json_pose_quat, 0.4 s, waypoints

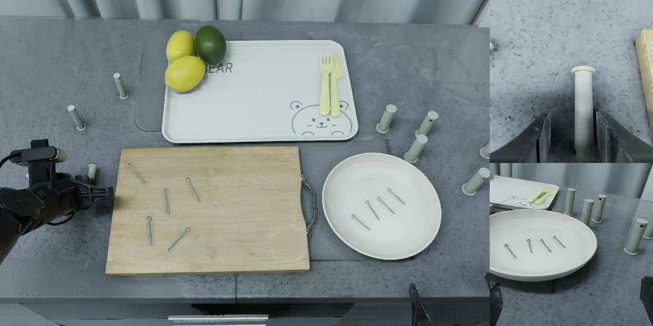R 182 -273 73, 98 11 -19, 14 -98 15, 99. L 358 309 16, 63 -8 -78, 2 -99 12, 29. Camera 5 11 705, 51 2 -86, 3 -100 -1
{"right": {"position": [0.182, -0.273, 0.073], "rotation": [0.014, 0.765, 0.101, 0.636], "gripper": 0.099}, "left": {"position": [0.358, 0.309, 0.016], "rotation": [0.055, 0.942, 0.028, 0.330], "gripper": 0.029}}

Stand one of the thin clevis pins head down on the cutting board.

{"left": {"position": [0.354, 0.305, 0.014], "rotation": [0.057, 0.944, 0.019, 0.324], "gripper": 0.030}}
